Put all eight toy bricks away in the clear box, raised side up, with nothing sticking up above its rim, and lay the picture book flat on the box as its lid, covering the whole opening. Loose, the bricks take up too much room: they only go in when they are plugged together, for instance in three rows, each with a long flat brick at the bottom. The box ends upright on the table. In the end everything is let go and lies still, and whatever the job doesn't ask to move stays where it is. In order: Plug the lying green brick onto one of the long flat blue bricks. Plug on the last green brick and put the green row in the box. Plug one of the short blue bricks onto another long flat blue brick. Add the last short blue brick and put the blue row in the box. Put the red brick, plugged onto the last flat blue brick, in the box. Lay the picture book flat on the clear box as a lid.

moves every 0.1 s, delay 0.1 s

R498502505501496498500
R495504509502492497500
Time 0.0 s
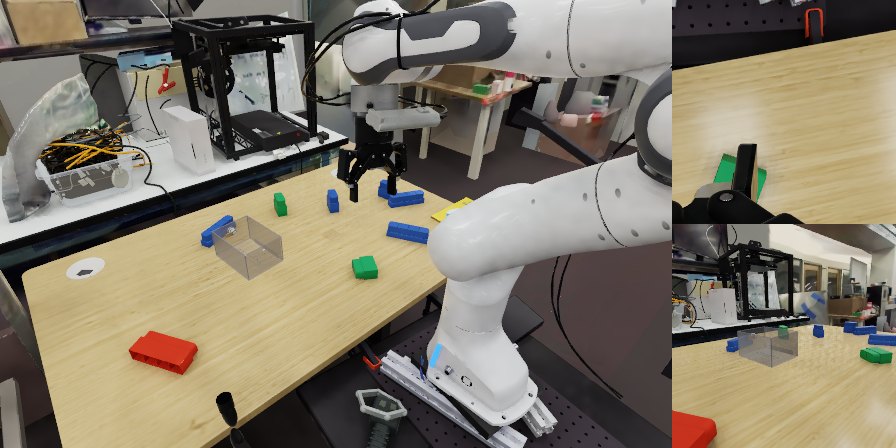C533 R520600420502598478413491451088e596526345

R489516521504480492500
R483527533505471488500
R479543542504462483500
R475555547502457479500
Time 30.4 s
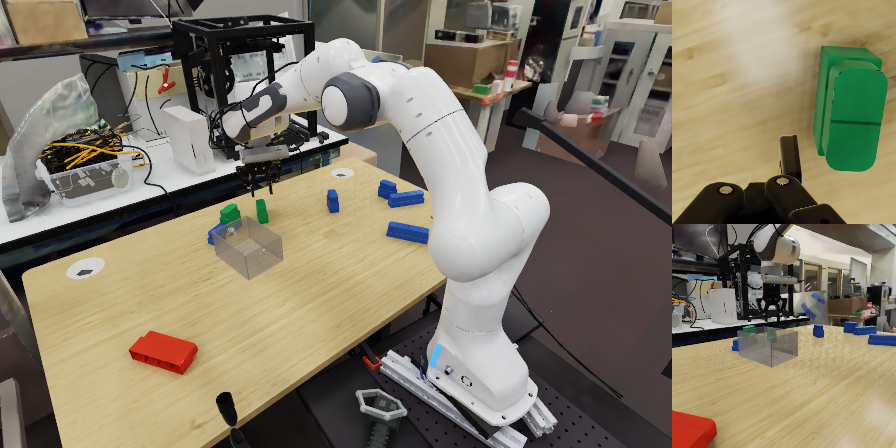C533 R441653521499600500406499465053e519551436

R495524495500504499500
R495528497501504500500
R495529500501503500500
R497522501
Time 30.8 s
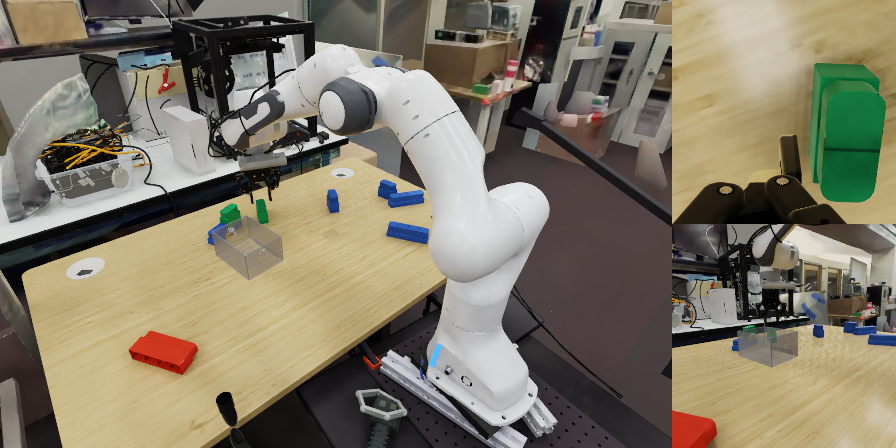C533 R440659519500600499405500468053e518553437

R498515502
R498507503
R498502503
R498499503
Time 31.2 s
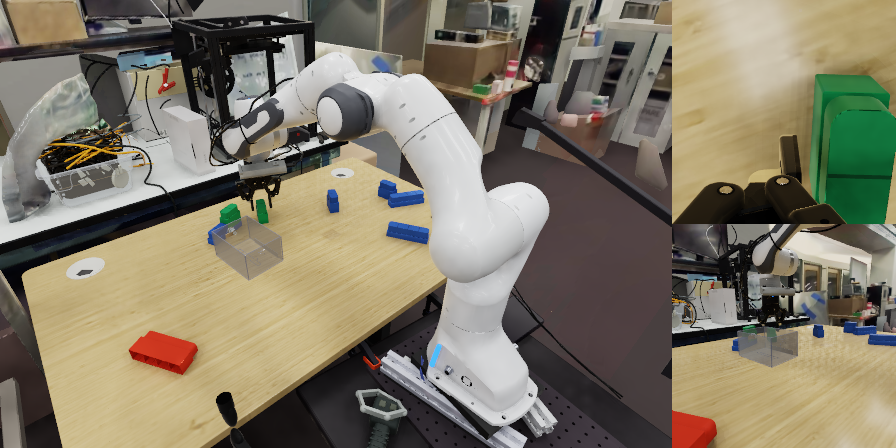C533 R440664519501600498405500468053e517556438

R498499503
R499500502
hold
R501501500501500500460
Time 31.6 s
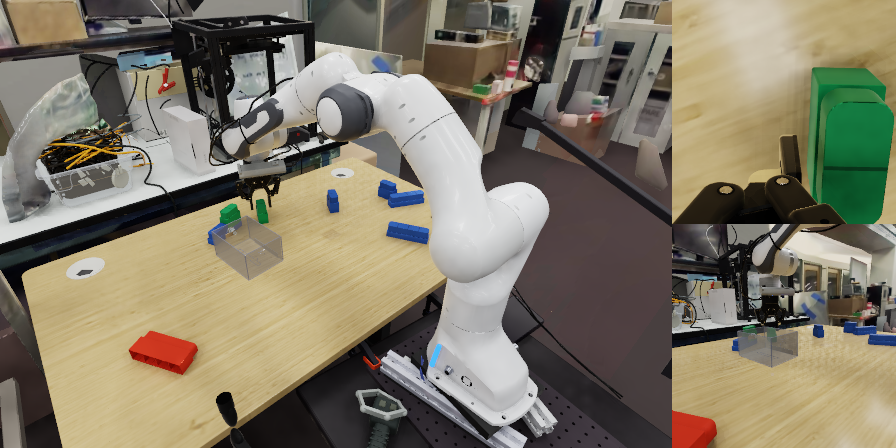C533 R440663520500600499405500469053e517556438

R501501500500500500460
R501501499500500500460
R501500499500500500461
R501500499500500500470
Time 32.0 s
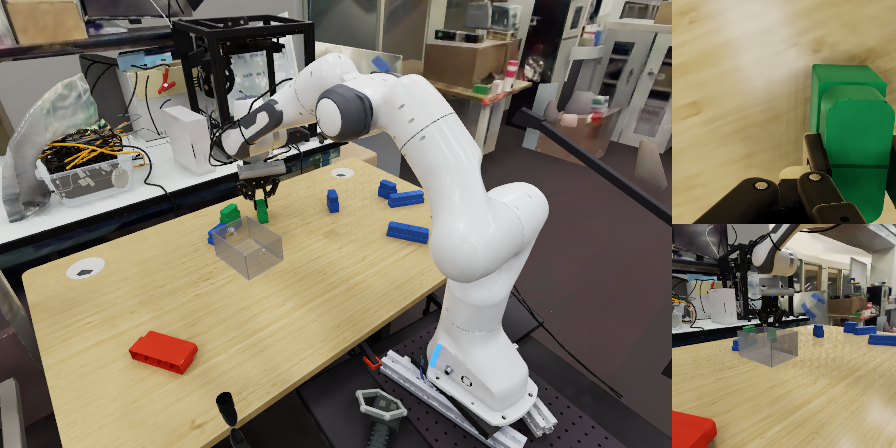C533 R439664520500600500405500469028e516556438

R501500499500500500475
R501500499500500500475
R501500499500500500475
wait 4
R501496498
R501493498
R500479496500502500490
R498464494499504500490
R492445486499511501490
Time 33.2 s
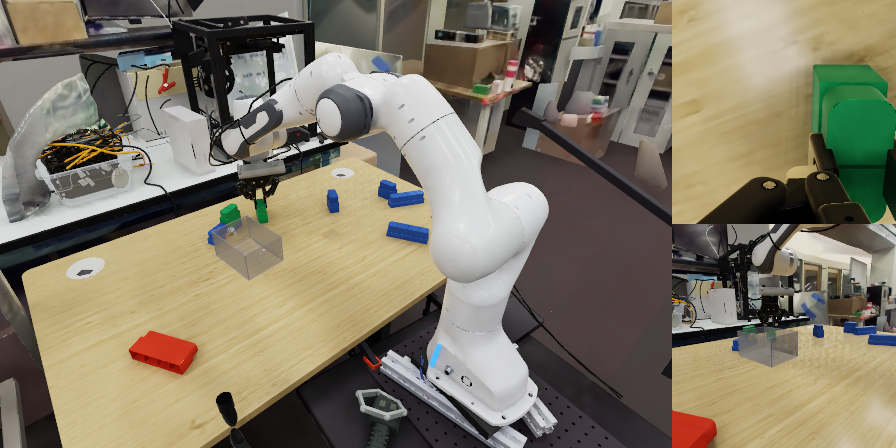C533 R439662520500600501405500470025e516555437

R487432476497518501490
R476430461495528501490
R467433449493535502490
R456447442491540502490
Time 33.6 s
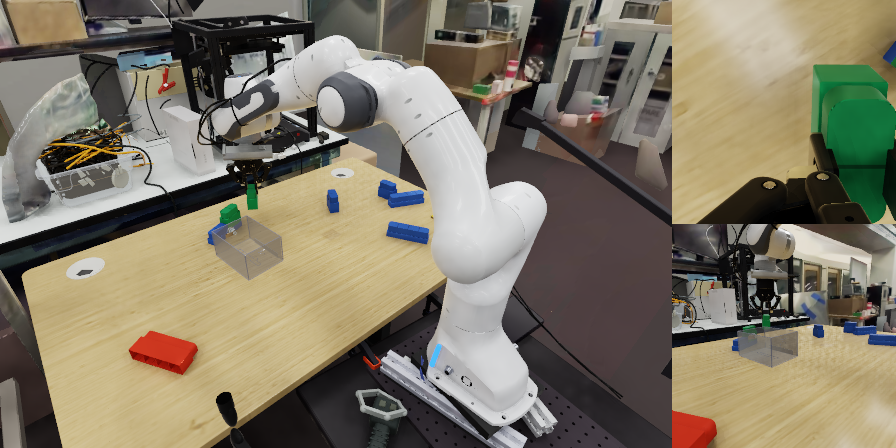C533 R433646515497600501401497489024e517549432

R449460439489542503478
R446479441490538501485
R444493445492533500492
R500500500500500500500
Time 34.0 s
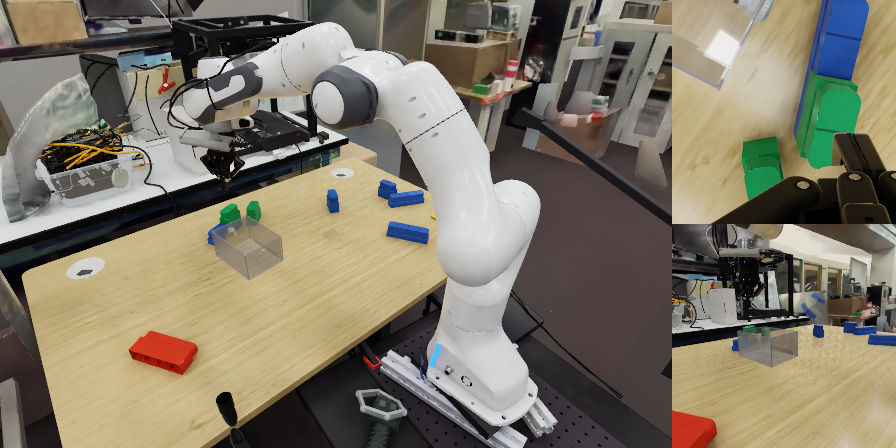C533 R417635497493600496405494529001e514545426

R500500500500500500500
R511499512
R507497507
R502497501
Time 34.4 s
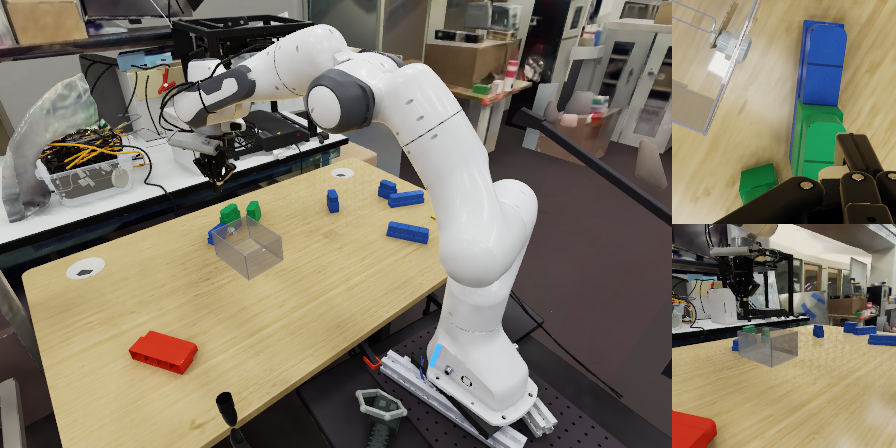C533 R415635495493600497407495535000e512546424

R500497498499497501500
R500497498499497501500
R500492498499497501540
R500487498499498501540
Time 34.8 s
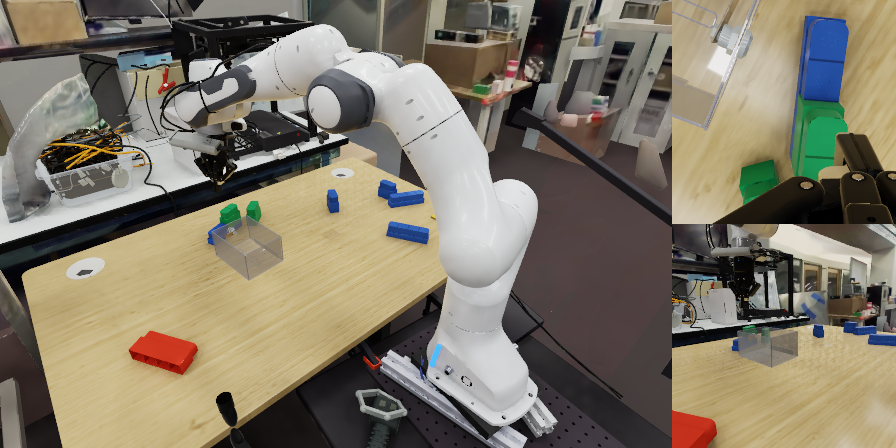C533 R416635496493600497406495534002e512545424

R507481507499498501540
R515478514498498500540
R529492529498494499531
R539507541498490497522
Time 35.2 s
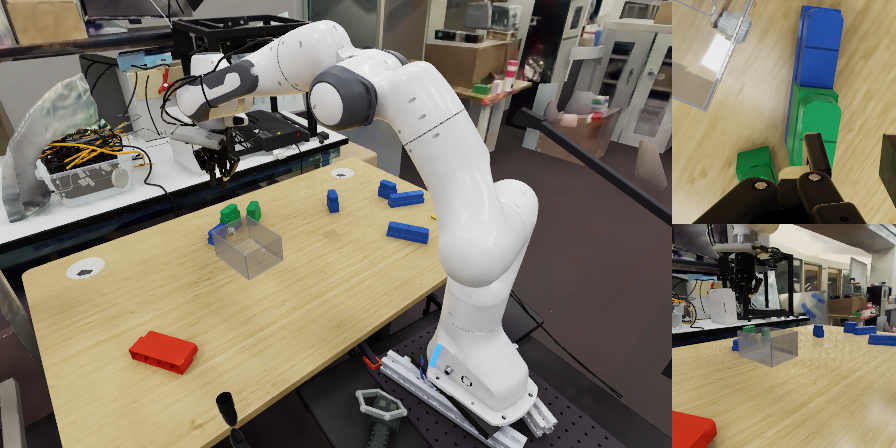C533 R417631498492600498406493532035e514544425

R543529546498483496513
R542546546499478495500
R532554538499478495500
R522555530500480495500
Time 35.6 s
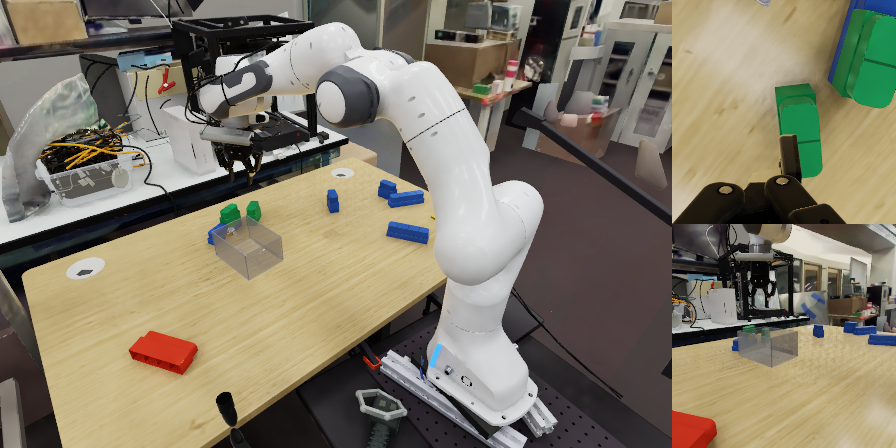C533 R431638511495600496402496518053e516546430

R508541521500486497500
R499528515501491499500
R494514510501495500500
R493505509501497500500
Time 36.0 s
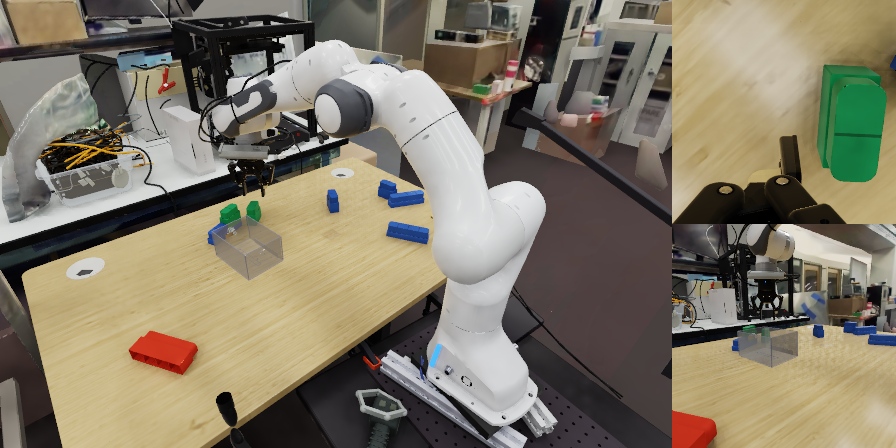C533 R436650516499600494400500504053e516552434

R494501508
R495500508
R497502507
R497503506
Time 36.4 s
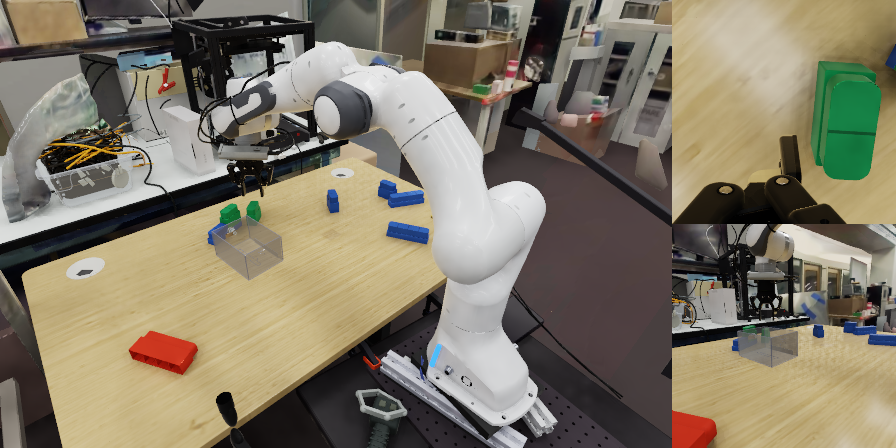C533 R435650516499600495400499503053e515553435

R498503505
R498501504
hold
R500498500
